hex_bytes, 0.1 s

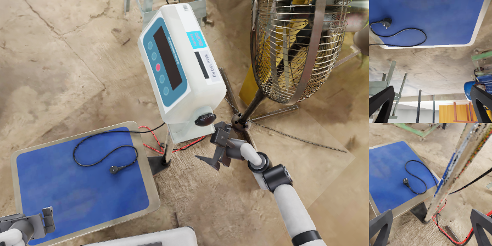R 123 863 313, -81 49 33, 30 -15 94, 89. L -363 932 107, -8 83 56, -98 5 -20, 89. Camera 1440, 7 91 40, 100 -8 0

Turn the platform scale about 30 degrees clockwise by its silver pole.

84D84E7F37AE8B6846024800800800800800800033
